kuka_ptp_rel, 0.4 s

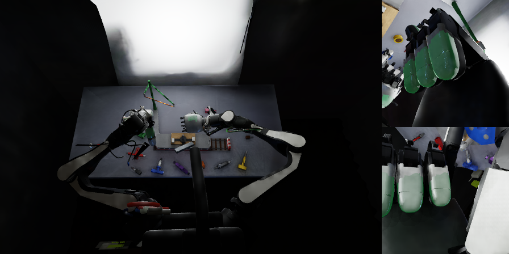R joints -19 -65 60 -111 32 -3, 419 -28 145, 3 0 -100, 2 -100 0, 41, tips 30 99 69, 34 35 77, 15 70 -3, 30 67 -19, 44 66 -31. L joints -25 -47 33 32 86 4, 319 177 254, -32 -21 -92, 92 18 -36, 84, tips 3 -131 86, 3 -22 91, 16 -80 19, 36 -79 13, 54 -79 7. Camera -132 25 1203, 46 -3 -89, -1 -100 2

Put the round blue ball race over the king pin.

R: PTP_REL {A1 1.74, A2 -6.42, A3 1.18, A4 -3.11, A5 2.76, A6 1.48}
R: GRIP(0.3)
L: GRIP(89.0)
